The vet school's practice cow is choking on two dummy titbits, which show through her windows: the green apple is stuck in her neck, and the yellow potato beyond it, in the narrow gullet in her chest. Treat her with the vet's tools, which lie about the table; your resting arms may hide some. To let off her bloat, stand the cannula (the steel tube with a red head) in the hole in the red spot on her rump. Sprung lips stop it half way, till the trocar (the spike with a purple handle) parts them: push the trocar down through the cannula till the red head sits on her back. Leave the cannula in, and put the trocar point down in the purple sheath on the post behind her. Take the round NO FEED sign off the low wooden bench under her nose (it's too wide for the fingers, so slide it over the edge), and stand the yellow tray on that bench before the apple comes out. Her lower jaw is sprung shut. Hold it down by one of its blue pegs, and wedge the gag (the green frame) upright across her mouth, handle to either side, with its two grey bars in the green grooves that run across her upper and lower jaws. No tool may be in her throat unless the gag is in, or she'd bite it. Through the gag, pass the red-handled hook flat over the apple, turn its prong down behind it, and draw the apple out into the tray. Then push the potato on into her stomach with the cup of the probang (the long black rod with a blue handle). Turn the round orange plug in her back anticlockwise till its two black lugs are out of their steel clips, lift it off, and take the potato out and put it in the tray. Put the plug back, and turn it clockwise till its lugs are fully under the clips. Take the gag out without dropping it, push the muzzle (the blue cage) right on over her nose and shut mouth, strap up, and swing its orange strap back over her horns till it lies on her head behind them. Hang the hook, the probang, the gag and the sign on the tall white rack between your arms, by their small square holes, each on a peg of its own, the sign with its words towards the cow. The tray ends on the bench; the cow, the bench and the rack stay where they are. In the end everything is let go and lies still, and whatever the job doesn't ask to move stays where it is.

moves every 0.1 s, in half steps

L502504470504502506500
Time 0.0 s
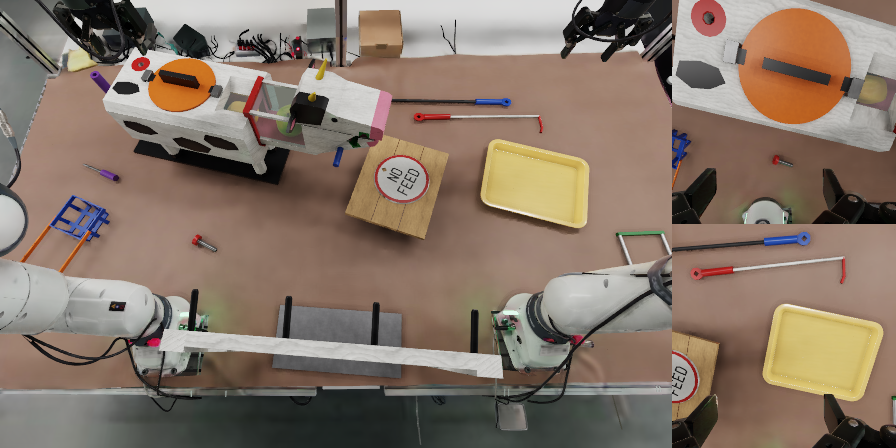C569 R640652403495600492600505494084e638594290 L388638396502599490600498501084e375593287

L506508442506506510500
L506506436508506512500
L506504416512508516500
L502504402516508520500
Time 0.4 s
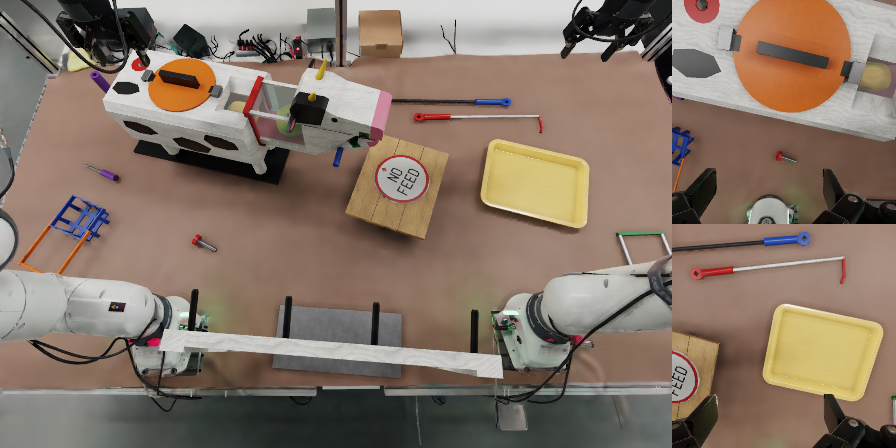C569 R640652403495600492600505494084e638594290 L389640389499600491600501498084e374592279

L502508392516508522500
L500508408514506518500
L494510406516508516500
L488512408516510514500
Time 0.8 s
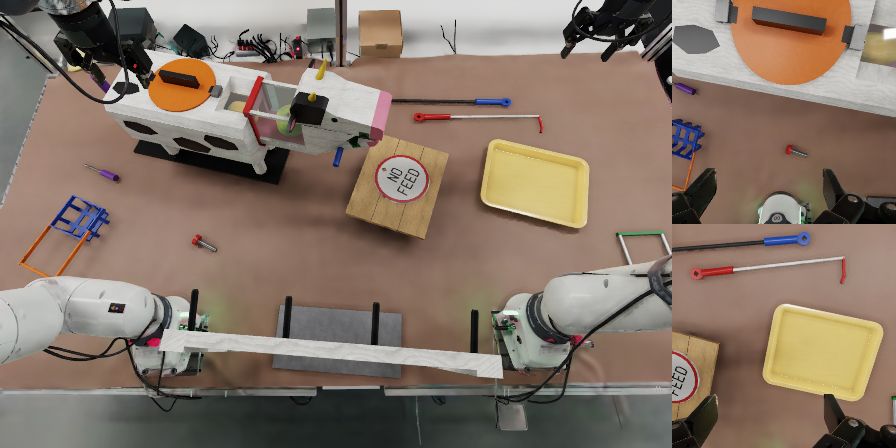C569 R640652403495600492600505494084e638594290 L391640376491600496599508493084e374591263

L486514400516510514500
L486512416514510512500
L482510414514512510500
L476510412514516508500
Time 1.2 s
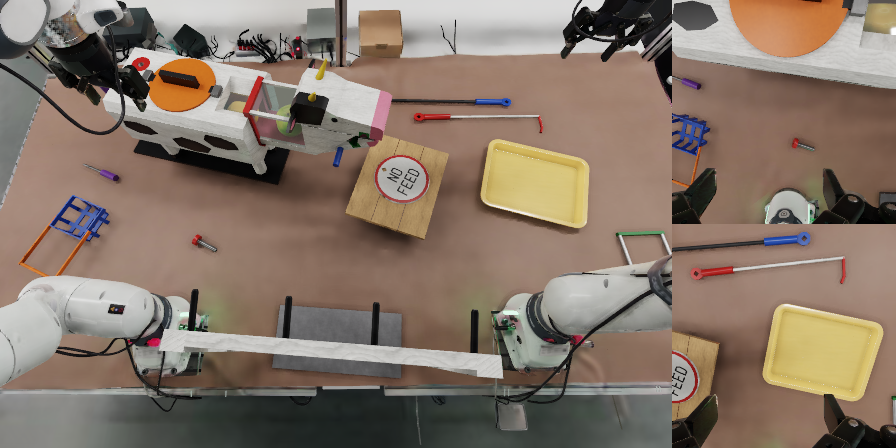C569 R640652403495600492600505494084e638594290 L390642364488599500599512490084e372594249

L472510404516520508500
L474508420514516506500
L470508416514518504500
L466512414514522502500
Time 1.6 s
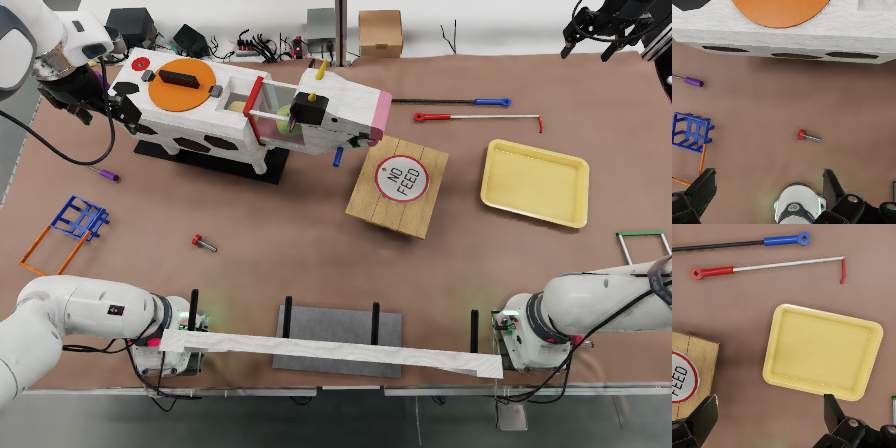C569 R640652403495600492600505494084e638594290 L388643352487599505598514483084e369599235

L464514408514524500500
L468512426512520500500
L466518422512524498500
L464522418510528498500
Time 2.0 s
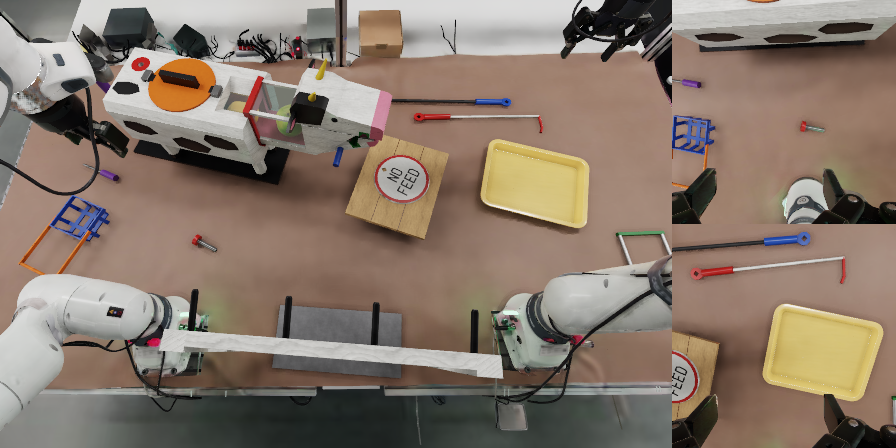C569 R640652403495600492600505494084e638594290 L384644341489599510596513474084e365607222

L462528410508532498500
L468524424508526498500
L466530422506530498500
L464536420506534496500
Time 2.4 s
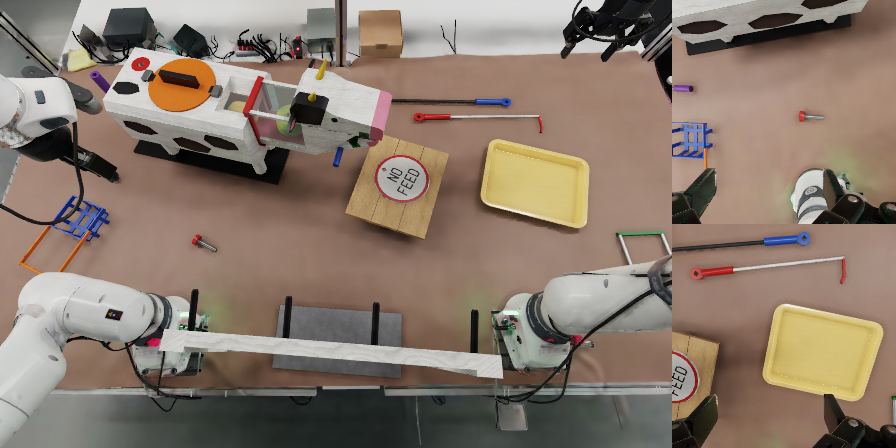C569 R640652403495600492600505494084e638594290 L381648331493599512591511461084e358617212

L464538420504536496500
L464548420504542494500
L462554420504550494500
L464560430502554494500
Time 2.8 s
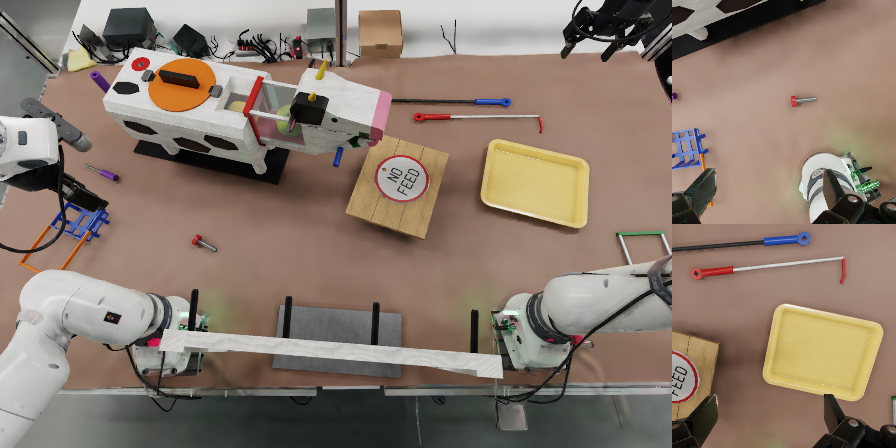C569 R640652403495600492600505494084e638594290 L376653320498599511582508443084e350628205

L466564438502558492500
L468566454500558492493
L468566464498558490493
L466566478498558490486
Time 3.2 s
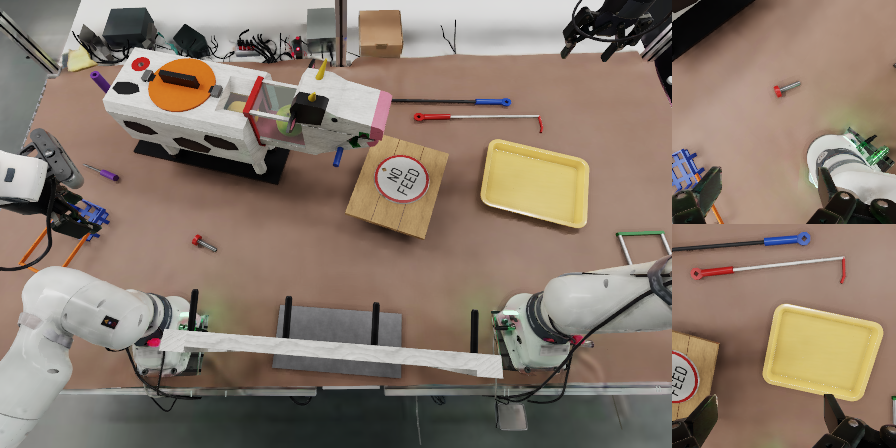C569 R640652403495600492600505494084e638594290 L372662313506600508564502423077e340640202

L464564486498558488493
L462566496498558486488e444560508
L462568500498556484495e454552508
L460574506498554482493
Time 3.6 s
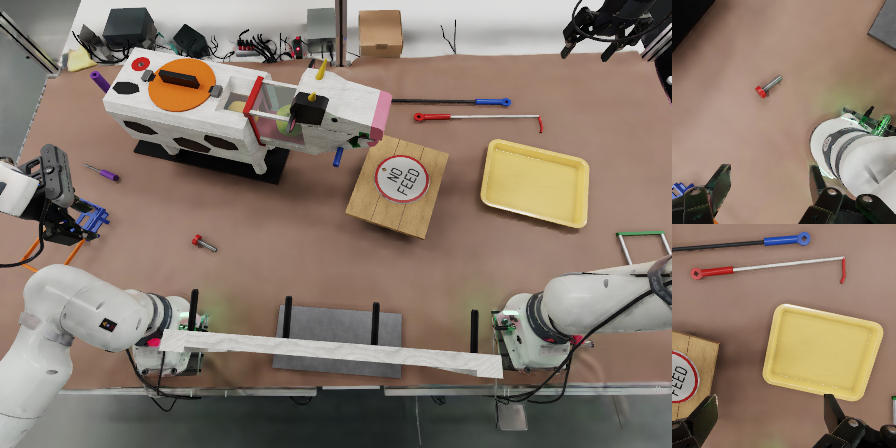C569 R640652403495600492600505494084e638594290 L366672313516599500539494408065e332646204

L458578510500554480500
L462582518502552478500e466534510
L468586524504550478500e468526512
L480566522506538482500
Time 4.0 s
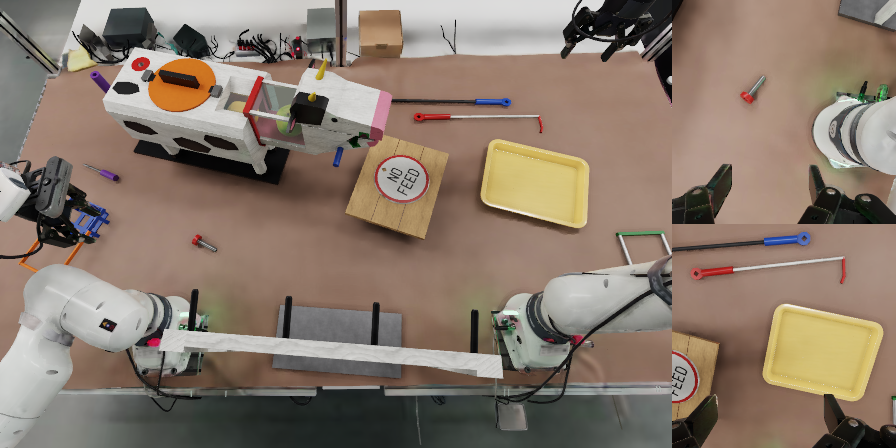C569 R640652403495600492600505494084e638594290 L360684314526596493514489402063e328649205

L486570526506534486500
L488574530506534488500e480494518
L490576534504534488500e478484522
L498584536504532488500
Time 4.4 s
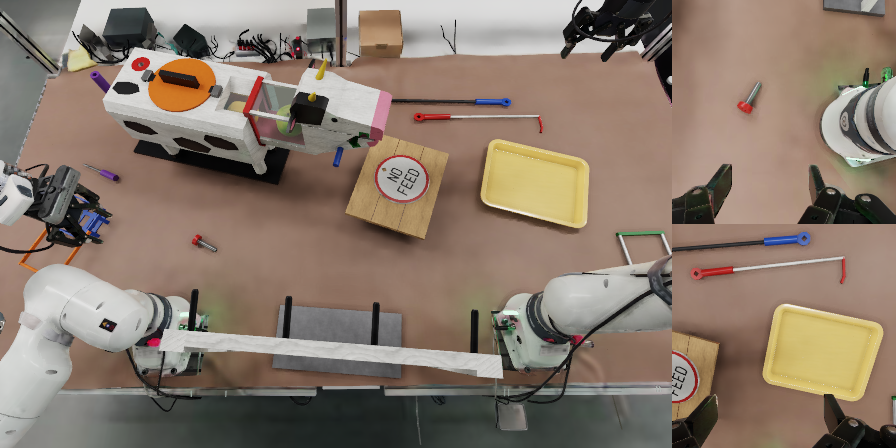C569 R640652403495600492600505494084e638594290 L358695318534594491497491400063e325650207

L502588540502532490500
L508592542504532492500
L508572534502526496500
L520568534504524498500e462474548
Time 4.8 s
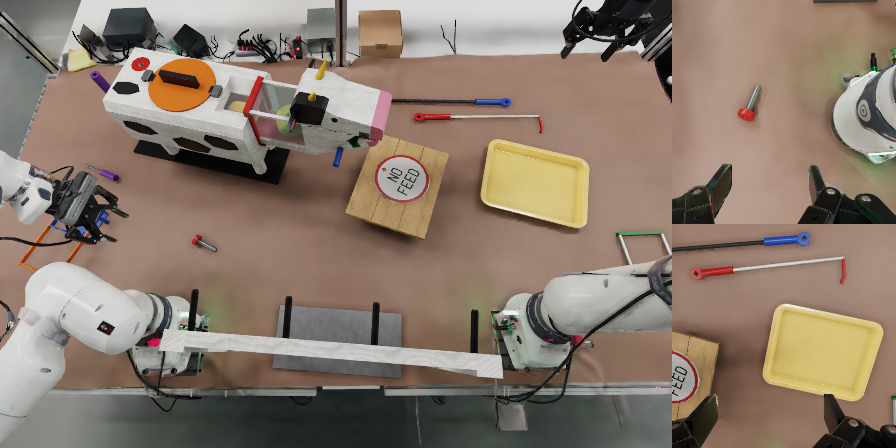C569 R640652403495600492600505494084e638594290 L359706322538591487485492401063e320649212

L526568536506524500500
L534578540506524502500
L528566530504520502500
L536566530504520504500
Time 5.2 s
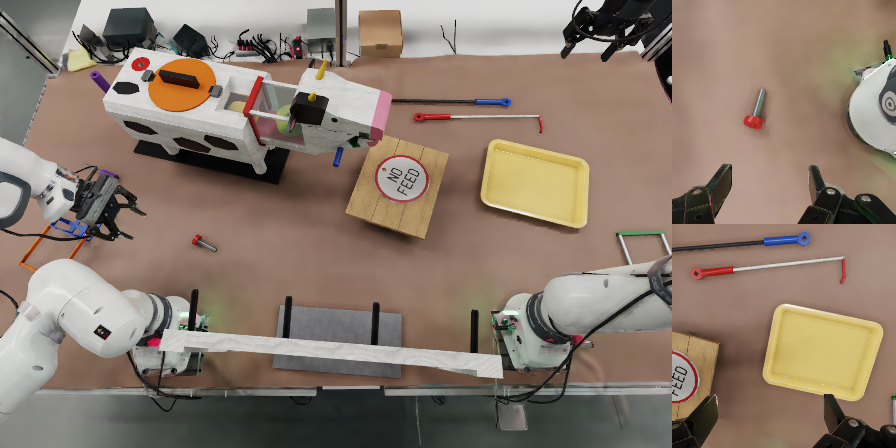C569 R640652403495600492600505494084e638594290 L364716327539591485474495403063e314646220

L540566532506520504500
L546574536508520506500
L540562528506516506500
L542564524506516506500e466484570
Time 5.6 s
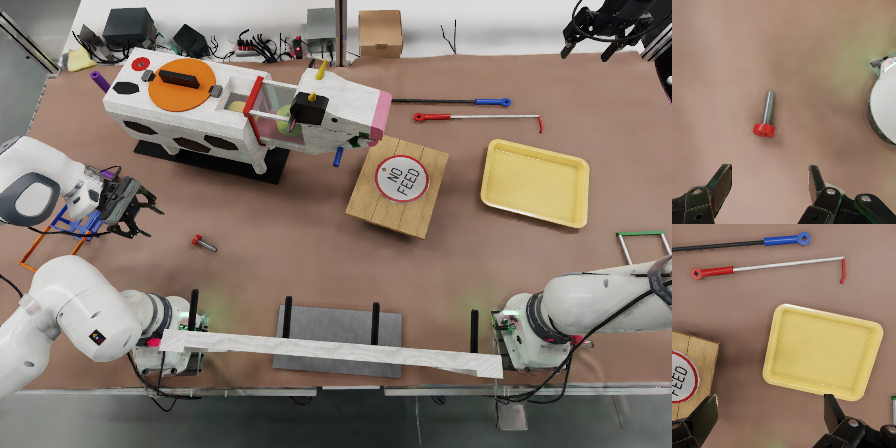C569 R640652403495600492600505494084e638594290 L371725332538591485467498406063e308644229

L538564522506514506500e468486568
L538564520506512504500
L538558516504508504500
L528546512502506504500
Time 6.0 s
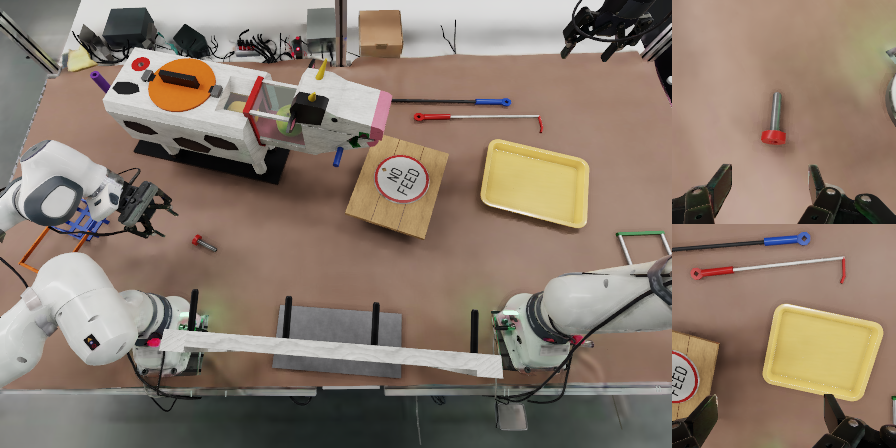C569 R640652403495600492600505494084e638594290 L376734334537592484461500408063e304643237

L520538508502502506500
L514534504502500506500
L510532502502500506500e494498520
L510530498e494502516
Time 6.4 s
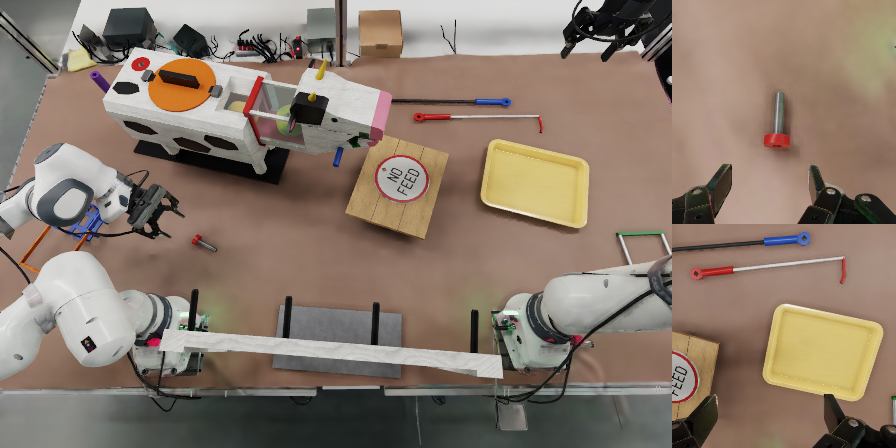C569 R640652403495600492600505494084e638594290 L378738335536592484460500409063e302642242

L512526498
L514522500
L514520500
L514520500
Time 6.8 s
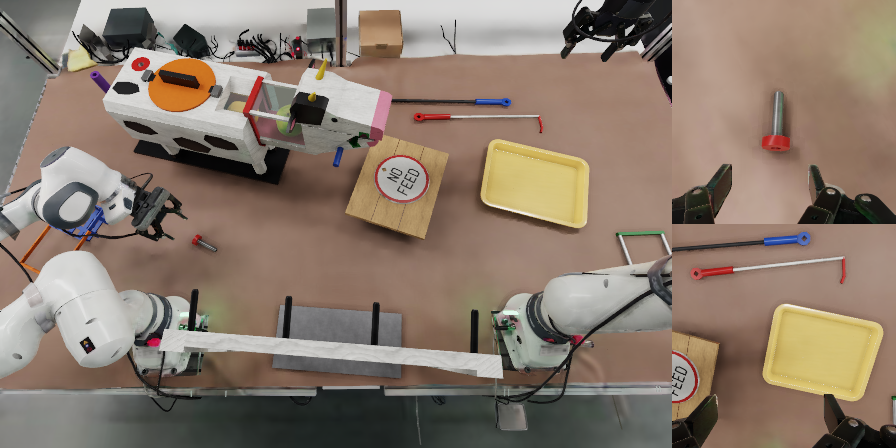C569 R640652403495600492600505494084e638594290 L379741334536592484459500409063e301643243

L512516500
L508510500e496500508
L506508500e498500506
L506506500
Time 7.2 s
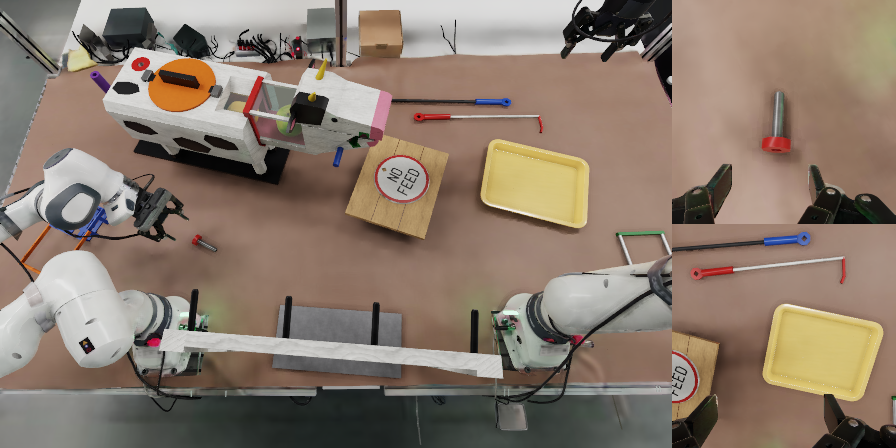C569 R640652403495600492600505494084e638594290 L379742334536592484459500409063e301643244

L506504500
L508504500
L508504500
L508504500
L508504500
L508504500
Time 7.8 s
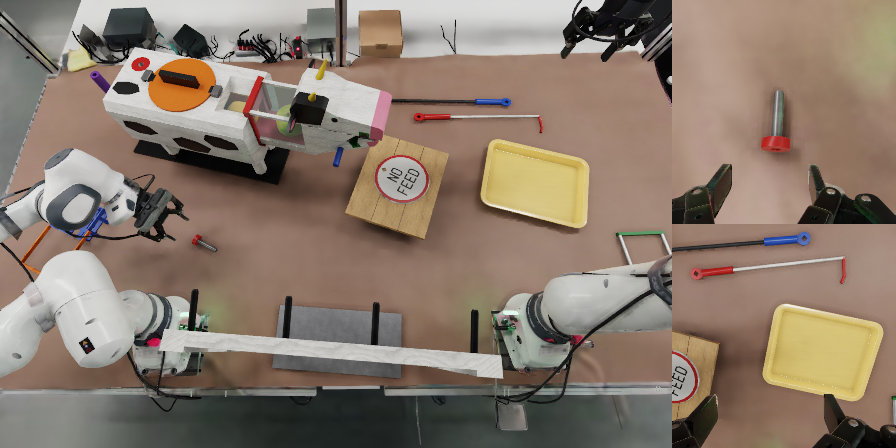C569 R640652403495600492600505494084e638594290 L379743334535592484459500409063e301643244

L508502500
L506500502
hold
hold
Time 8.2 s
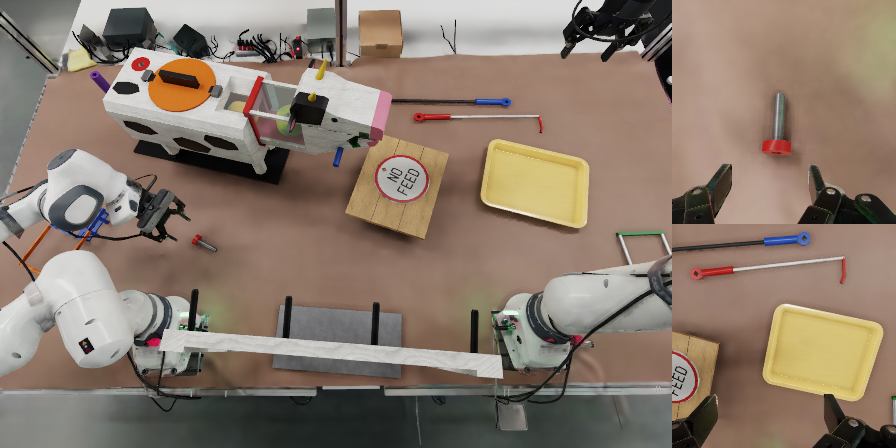C569 R640652403495600492600505494084e638594290 L380743334535592484459500409063e300643245

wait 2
L508526498502496500500
L518546492
L522550488
L524550484498498500500
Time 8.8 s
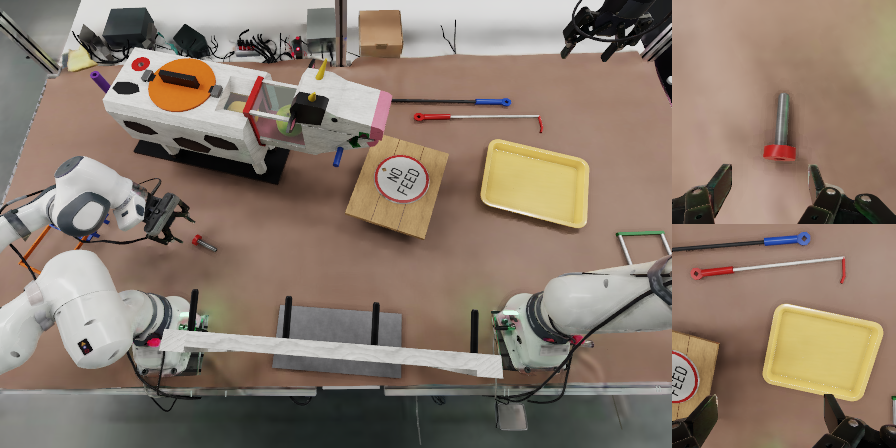C569 R640652403495600492600505494084e638594290 L383748334536592487461501408063e299644247

L518544488
L512540490498498502500
L508536490e492502528
L504530492e494506520
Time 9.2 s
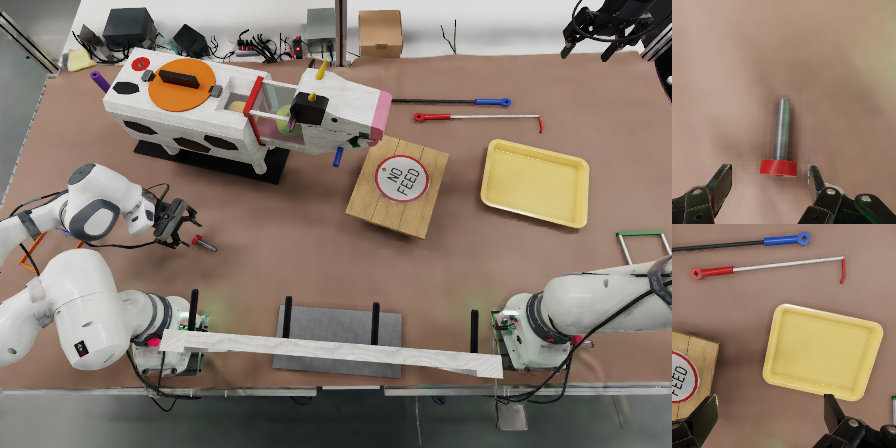C569 R640652403495600492600505494084e638594290 L385754332536592486462501408063e298645252

L502524494498498502489
L502520498498498502489
L502520500500498502490
L502520500
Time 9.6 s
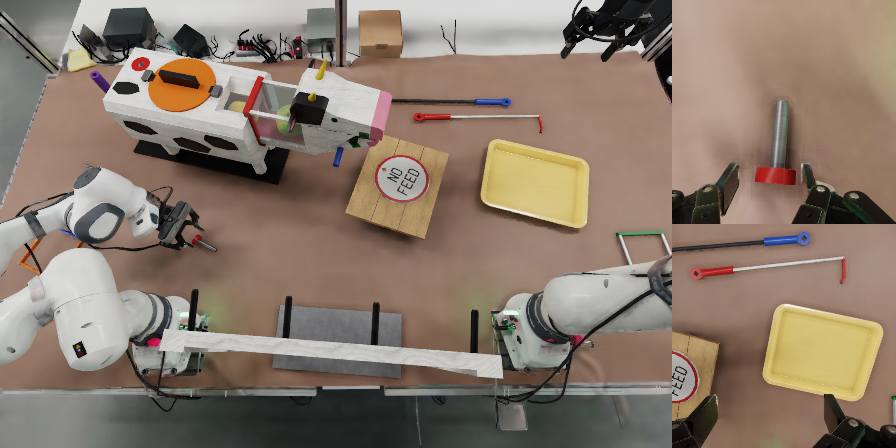C569 R640652403495600492600505494084e638594290 L387757332535593487463501407052e297646254

L502522500
L500516500e494510512
L496512500e496508508
L494506504
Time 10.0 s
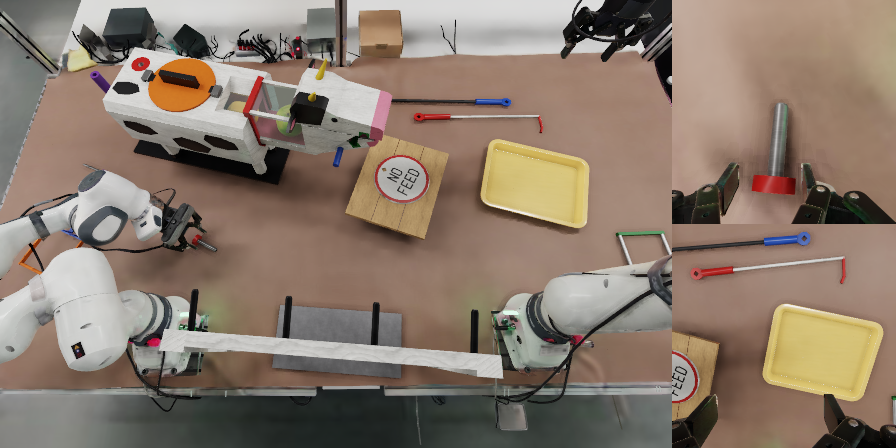C569 R640652403495600492600505494084e638594290 L388759331535593487463501407052e297646255

L492504504
L494504504
L494504504
L494504504
L494504504
L494504504
L494502504
L496502504
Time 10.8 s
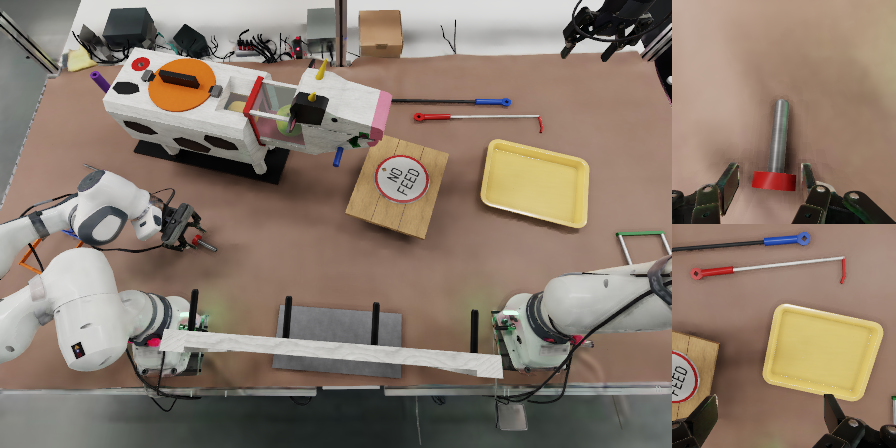C569 R640652403495600492600505494084e638594290 L387759331535593487463501407052e296646255

hold
hold
hold
hold
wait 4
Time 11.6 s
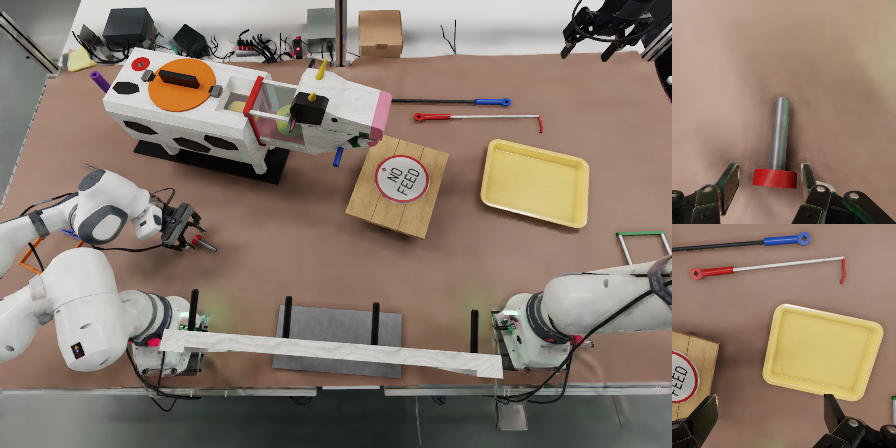C569 R640652403495600492600505494084e638594290 L386759332534593487463500407052e296646256

hold
hold
L502498500500500498460
L502498500500500498460
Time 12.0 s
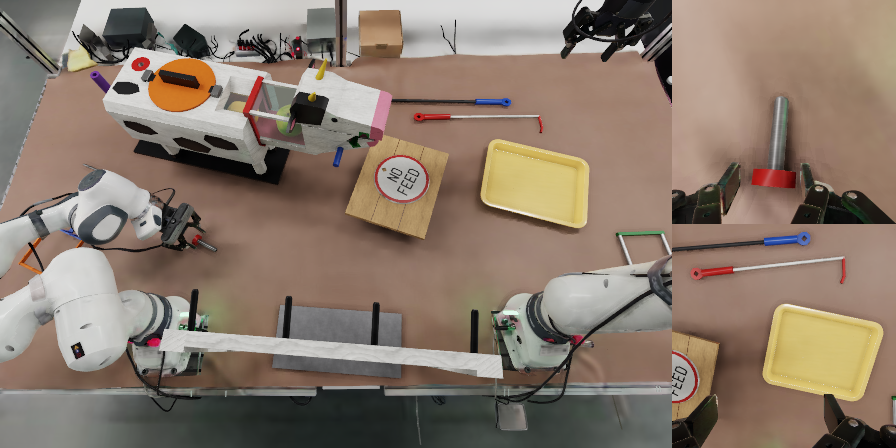C569 R640652403495600492600505494084e638594290 L386759331534593486463500407043e296646256

L502498500500500498460
L502498500500500498465
L502498500500500498465
L502498500500500498465
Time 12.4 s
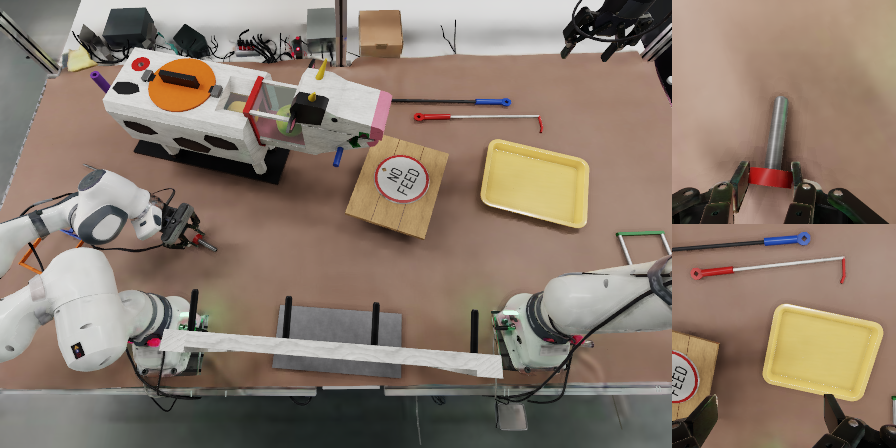C569 R640652403495600492600505494084e638594290 L386759331534593486463500407035e296646256

hold
hold
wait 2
L502468500
L500436500
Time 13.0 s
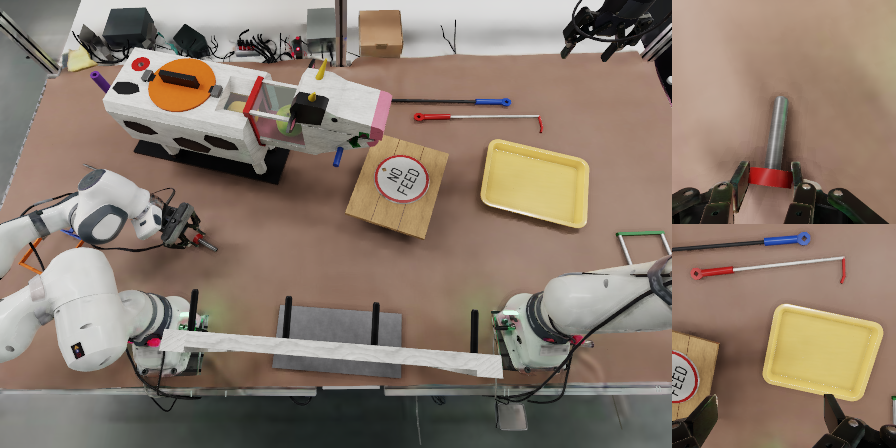C569 R640652403495600492600505494084e638594290 L387758332535593486463500407035e296647255

L492400508494492500490
L484376512490484500490
L476384516484472502490
L470398524480462502490
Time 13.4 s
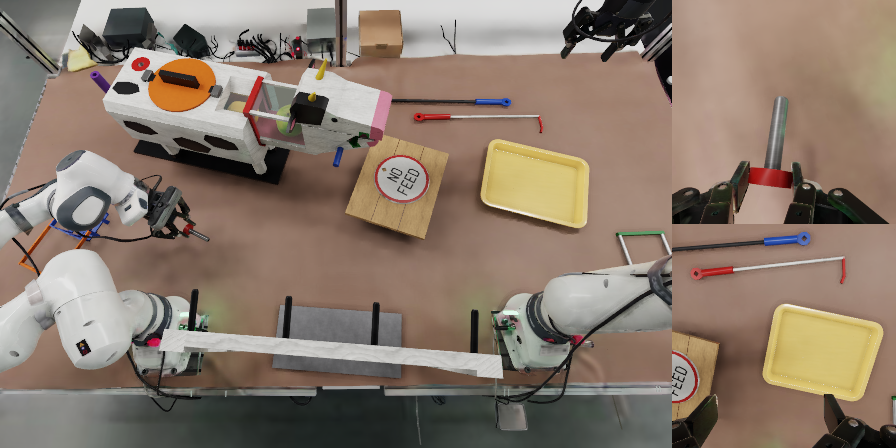C569 R640652403495600492600505494084e638594290 L385744334536592484469496405035e298645249

L468414530474456502490
L470422536472454502490
L474422536470452502490
L480420536470452502490e504480518
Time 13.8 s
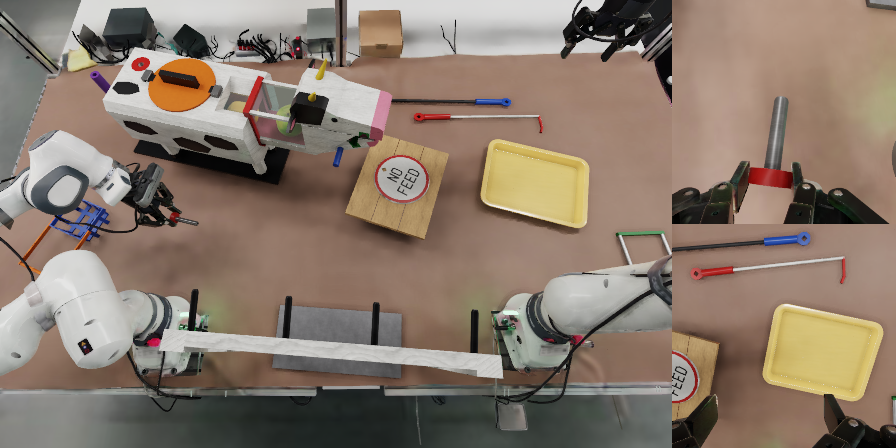C569 R640652403495600492600505494084e638594290 L379731340541589481495482402035e300643246

L484418534472452504490e506474518
L490416534472452504490
L496412532472452504490
L498410530472452504490
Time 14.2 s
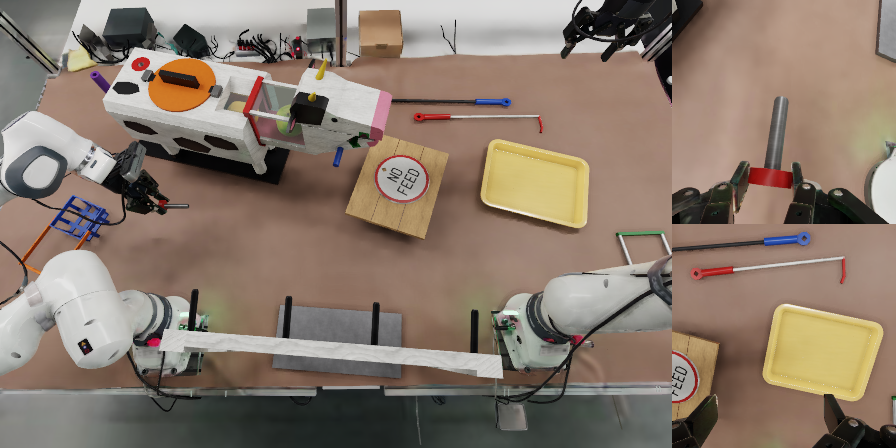C569 R640652403495600492600505494084e638594290 L376719344546586480519469407035e301641246

L498412528472452506490
L498414526472452508490
L496418524472452510490
L496422524472450512490
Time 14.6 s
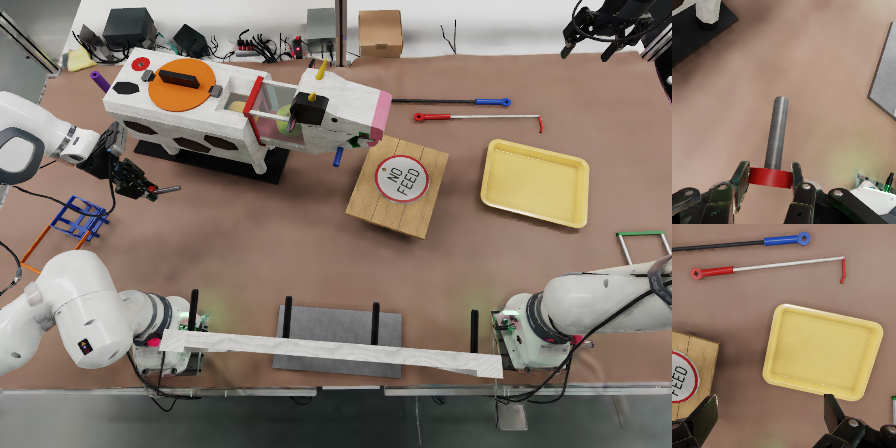C569 R640652403495600492600505494084e638594290 L375706348552584481540457419035e302639246

L492428522472450514490
L490432522472450514490
L490436522472450516490
L490438522472450516490e564402500
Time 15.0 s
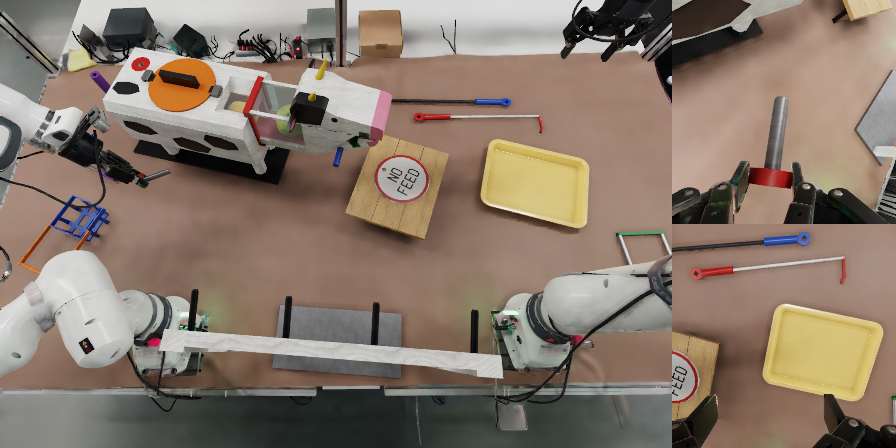C569 R640652403495600492600505494084e638594290 L374695352555582485559449437035e305634245

L492440526472450516490
L492444528472448518490
L492448530472448518490
L496450532472448516490
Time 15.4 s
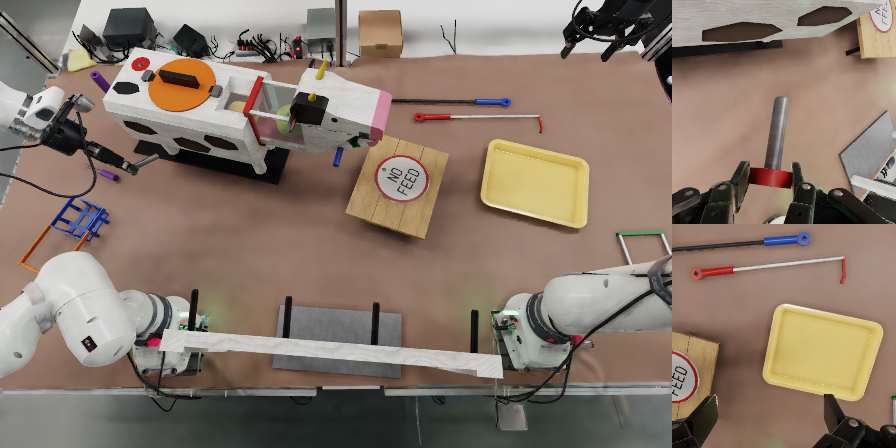C569 R640652403495600492600505494084e638594290 L372686354556582489572445458035e309628244

L498452534472450516490
L498454536470450514490
L498454540470450514490
L500456544470448514490
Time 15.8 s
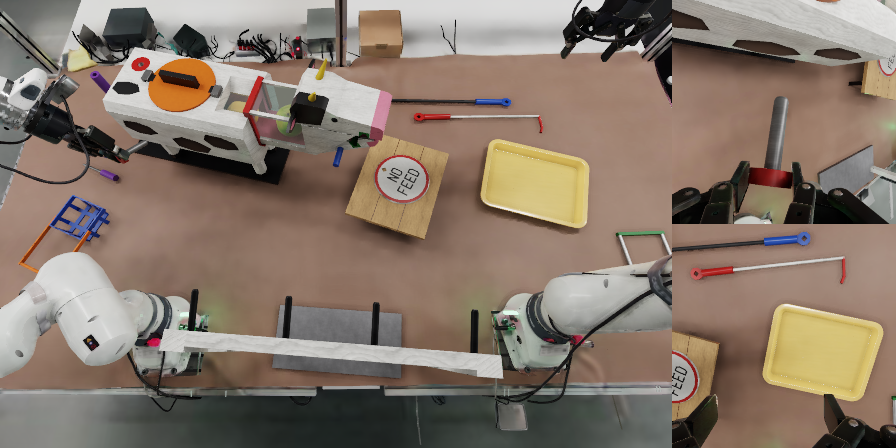C569 R640652403495600492600505494084e638594290 L370677358557582493581443484035e314622243

L500458550472448514490
L502460552472448514490
L504464556470448512490
L504466560470448510490
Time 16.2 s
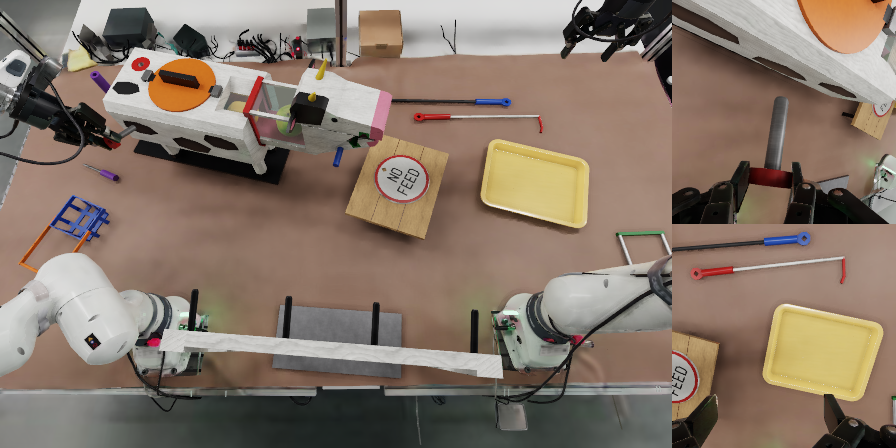C569 R640652403495600492600505494084e638594290 L369668365557582498581444516035e320615245

L506470564470448510490
L506470568470448510490e590418556
L506472572470448508490e592420562
L506476576470450508490
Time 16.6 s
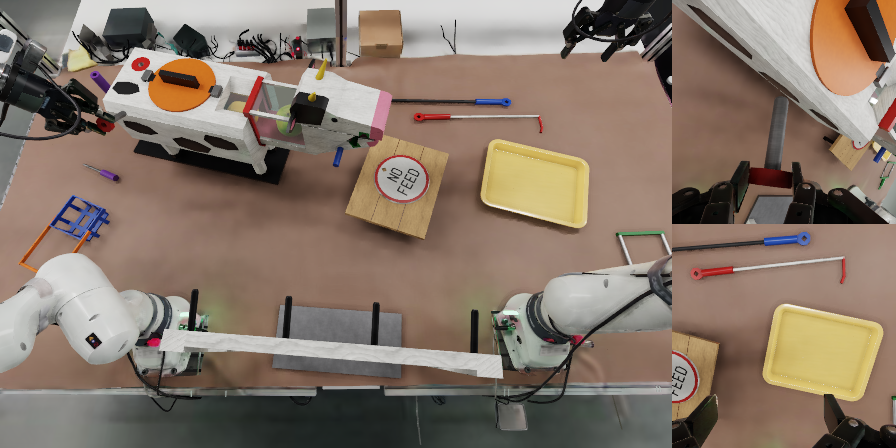C569 R640652403495600492600505494084e638594290 L368661372558581503573446543035e326609249

L506482582470450506490
L508484586470450504490
L510488588470452502490
L508494584474456502490
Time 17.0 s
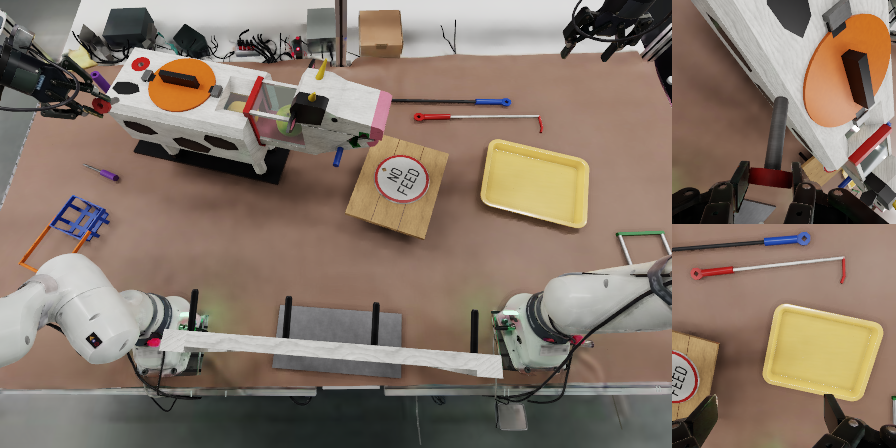C569 R640652403495600492600505494084e638594290 L367656381559580507558451565035e333603255

L506500578476462502490
L510506560482474504490
L512508556486480502490
L516508552486482502490
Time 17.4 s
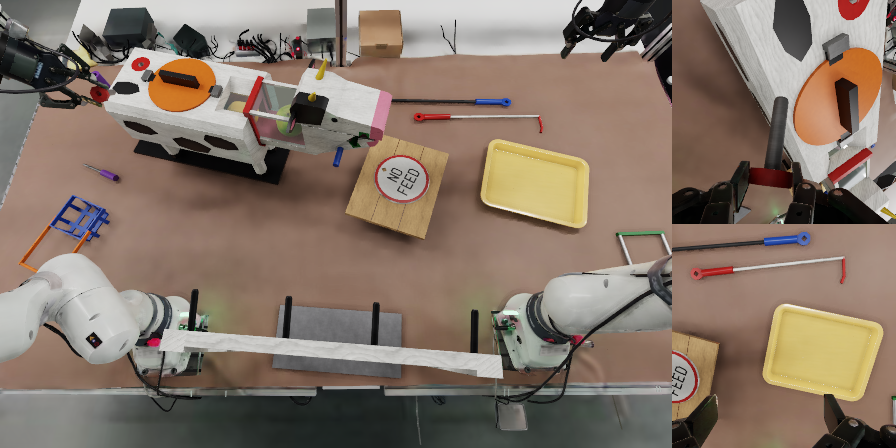C569 R640652403495600492600505494084e638594290 L366655386559580509549455575035e337600260

L516508550488484500490
L518508548488484502490
L518508548488486502490
L520508548488486502490
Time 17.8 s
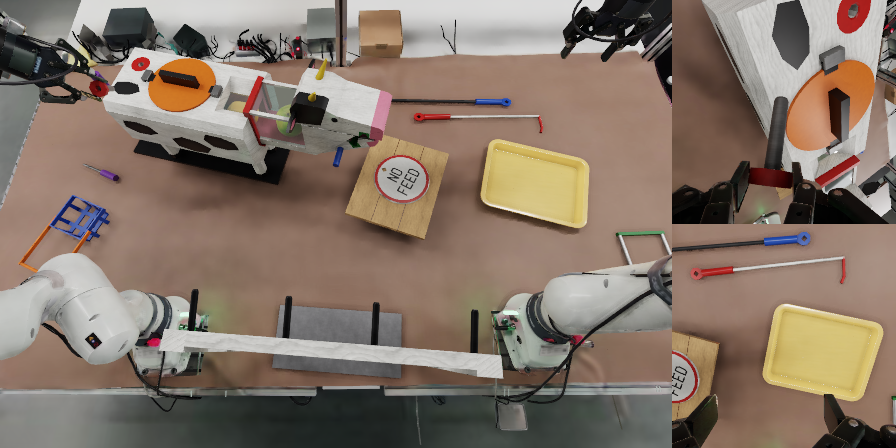C569 R640652403495600492600505494084e638594290 L366654390561579511542457580035e339599263

L520508548488486502490
L520510544490488504490
L520512538492492504490
L520514532494496506490
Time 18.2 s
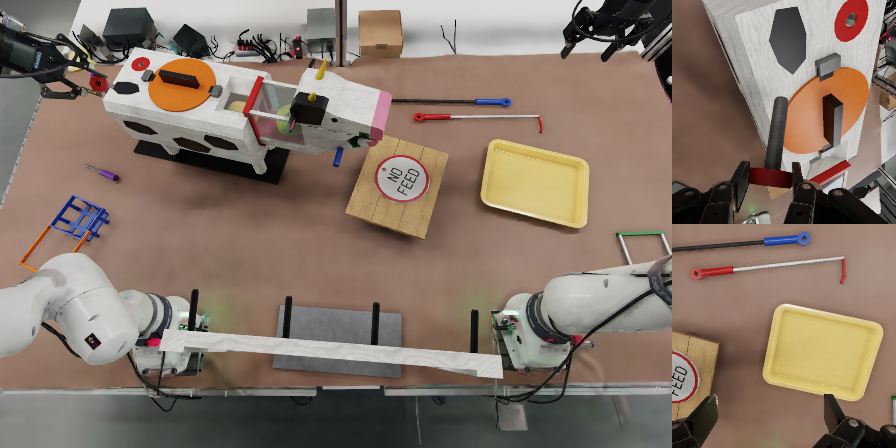C569 R640652403495600492600505494084e638594290 L366653392561578511538458583035e341598265

L520514528494496506490
L520514528494498506490
L520514526494498506490
L520514528496498506490
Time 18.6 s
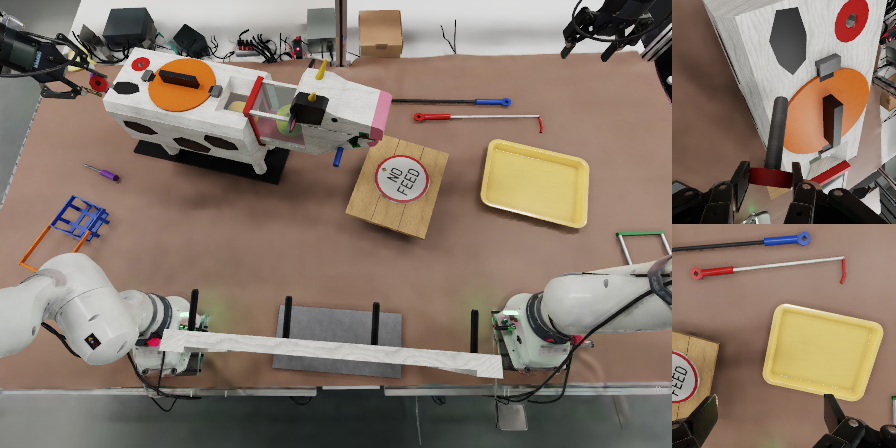C569 R640652403495600492600505494084e638594290 L365653392561578511538459583035e341598265

L520514528496498506490
L520514528496498506490
L520514528496498506490
L520514528496498506490
L520516528496498506490
L518516526496498506490
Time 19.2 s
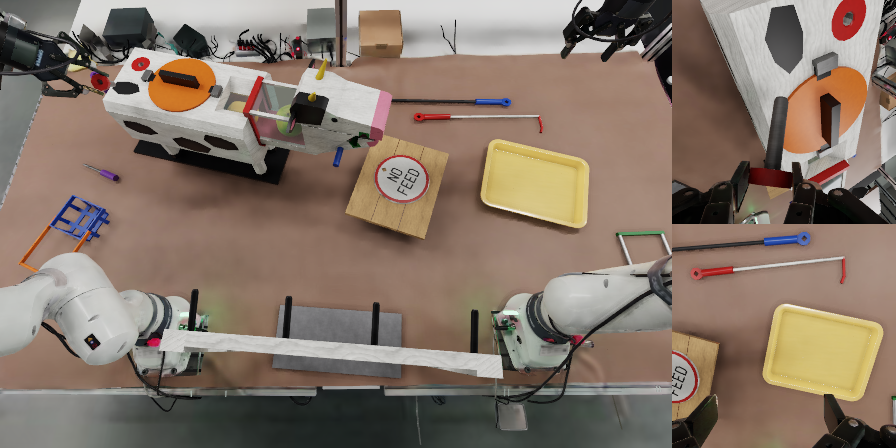C569 R640652403495600492600505494084e638594290 L367653393561578511538459583035e342597266

L512516522496496506490
L508514518496496504490
L504512514
L504512512
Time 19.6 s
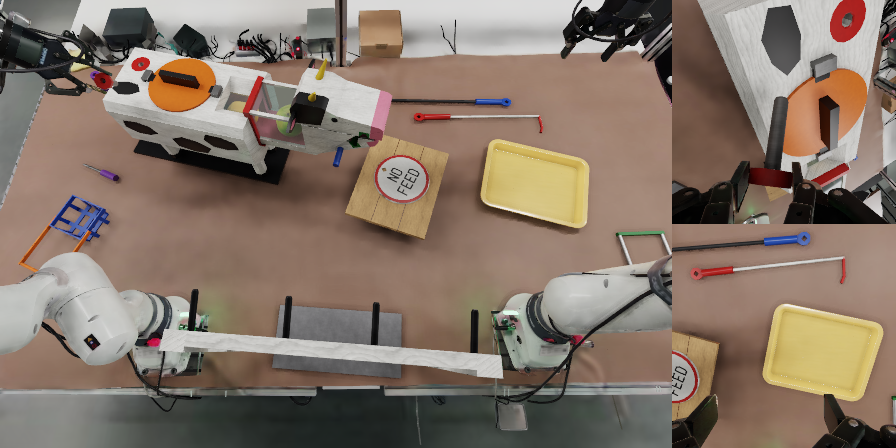C569 R640652403495600492600505494084e638594290 L367653394560579510538460583035e343597268

L504512510
L506512510
L506510510
L508510510
L508510510
L508512510
L508512510
L508512510
L508512510
L506506536492484496490
L504498560486472492490
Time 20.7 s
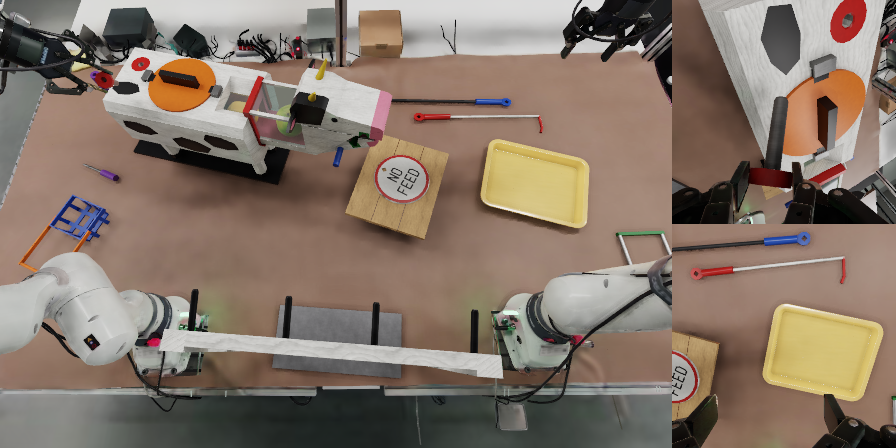C569 R640652403495600492600505494084e638594290 L368653396562578511534461586035e344596270

L496494584482462486490
L490492594478458486490
L486494598476456484490
L486498590476460486490
